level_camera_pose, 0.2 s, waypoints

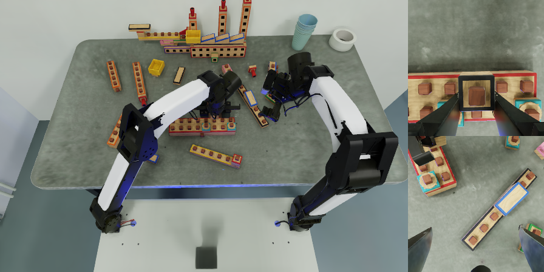R 202 672 494, -39 87 30, 39 -14 91, 86. L 29 746 493, 0 97 26, 100 0 -1, 31. Camera 823, -1 88 48, 100 1 0
R550668373461587530539486591086 L507687373500597526600500499031

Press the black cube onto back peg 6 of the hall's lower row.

R550668373461587531539486591086 L507688373500597526600500500000
